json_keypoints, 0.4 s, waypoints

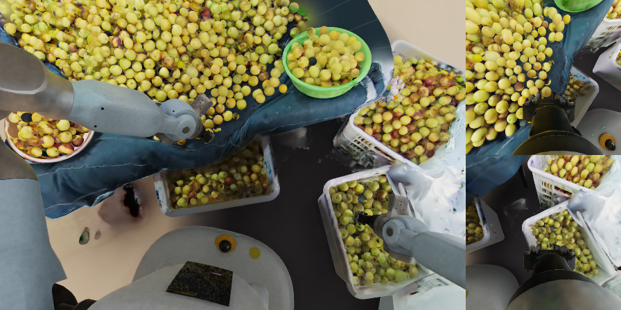R 318 -427 305, 21 0 -98, -1 -100 0, 34. L 465 125 376, 22 -13 -97, -51 -86 0, 33. Camera 175 -23 1357, 24 5 -97, 21 -98 0
{"right": {"points": [293.1, -427.4, 422.9, 318.0, -399.8, 305.6, 317.7, -454.2, 305.4]}, "left": {"points": [438.0, 140.8, 492.1, 451.2, 102.8, 376.0, 477.9, 148.1, 376.1]}}

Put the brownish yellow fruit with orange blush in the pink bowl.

{"right": {"points": [293.2, -427.6, 422.9, 318.2, -399.7, 305.6, 317.8, -454.4, 305.3]}, "left": {"points": [418.8, 178.2, 537.2, 443.4, 145.6, 421.8, 460.8, 190.4, 422.8]}}
